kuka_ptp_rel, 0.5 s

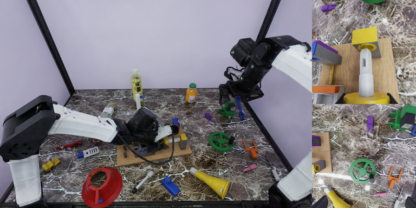R joints 22 92 102 -85 4 10, 308 -302 252, 27 4 -96, 14 -99 -1, 96. L joints -58 110 66 2 5 26, 255 -39 70, 31 -67 -68, -95 -18 -26, 50. Camera -171 -6 653, 76 1 -65, 0 -100 -1

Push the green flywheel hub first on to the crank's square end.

L: PTP_REL {A1 -0.62, A2 1.44, A3 2.24, A4 -0.73, A5 -0.04, A6 0.06}
L: GRIP(37.8)
